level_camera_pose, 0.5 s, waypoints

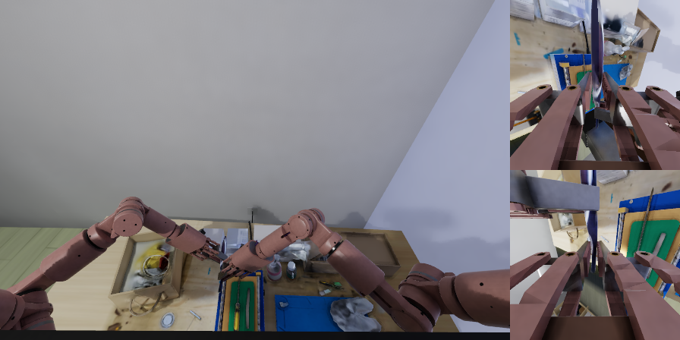R -98 660 280, -61 79 0, 79 61 -1, 9. L -114 662 337, 61 79 0, 79 -61 0, 14. Base. Camera 908, 0 64 77, 100 0 0
R475665320439579500579561499009 L471666334561579500579439500014 B500500500

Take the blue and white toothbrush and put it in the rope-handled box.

R475665320439579500579561499024 L471666334561579500579439500000
